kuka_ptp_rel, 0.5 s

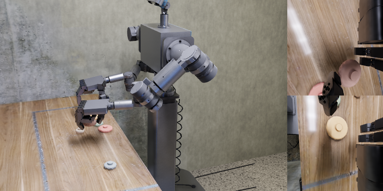R joints 89 -74 32 90 -80 -58 -84, 335 -292 98, -4 5 -100, -70 71 6, 87, tips -105 -29 155, -155 -123 151, -131 -142 153, -51 -80 42, -35 -101 41. L joints -135 -97 3 77 41 -69 84, 393 33 111, -3 -13 -99, 93 35 -8, 68, tips -107 43 150, -142 125 144, -109 133 147, -47 84 40, -29 104 40. Torso joints 10. Base. Head 0 60. Camera 656 1703 878, -30 -89 -34, -95 32 0

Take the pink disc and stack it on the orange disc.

R: PTP_REL {A1 5.99, A2 -2.18, A3 -5.47, A4 -6.88, A5 -1.03, A6 0.51, A7 11.51}
R: GRIP(85.2)
L: GRIP(62.4)
